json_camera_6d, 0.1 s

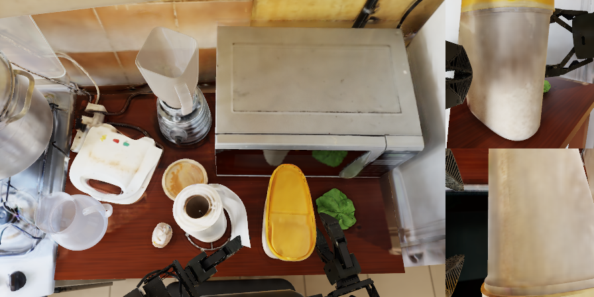R 241 174 940, -30 -81 50, 5 -54 -84, 78. L 59 228 930, 79 -42 44, -22 48 85, 0. Camera 1084, 0 -33 -94
{"right": {"position": [0.241, 0.174, 0.940], "rotation": [-0.951, 0.231, -0.204, 0.049, -0.538, -0.841], "gripper": 0.078}, "left": {"position": [0.059, 0.228, 0.930], "rotation": [0.566, 0.771, -0.292, -0.220, 0.482, 0.848], "gripper": 0.000}}

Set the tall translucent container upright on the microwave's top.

{"right": {"position": [0.238, 0.180, 0.947], "rotation": [-0.952, 0.249, -0.179, 0.020, -0.531, -0.847], "gripper": 0.077}, "left": {"position": [0.068, 0.220, 0.923], "rotation": [0.595, 0.759, -0.266, -0.187, 0.453, 0.872], "gripper": 0.000}}
